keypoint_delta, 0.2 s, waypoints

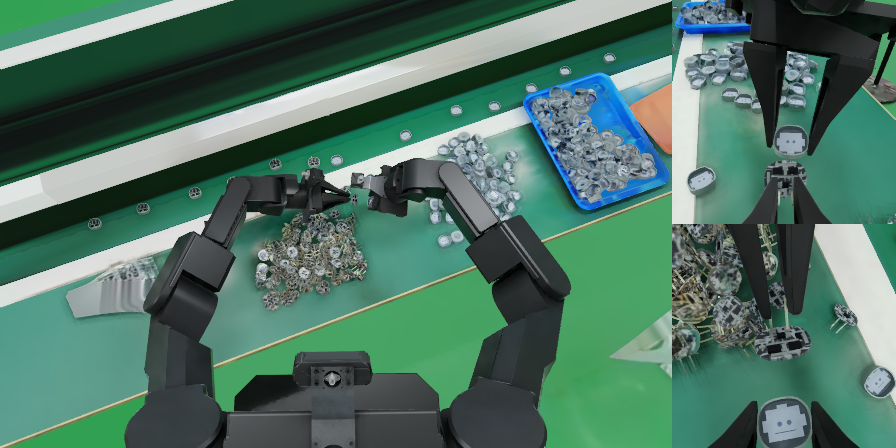R 80 1132 478, -45 89 9, 8 -6 100, 28. L 16 1112 479, 96 27 8, 9 -4 -100, 8. Camera 1226, 0 94 35, 100 0 0

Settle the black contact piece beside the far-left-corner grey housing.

R501500501500499505499500494 L511501499498501501500501492
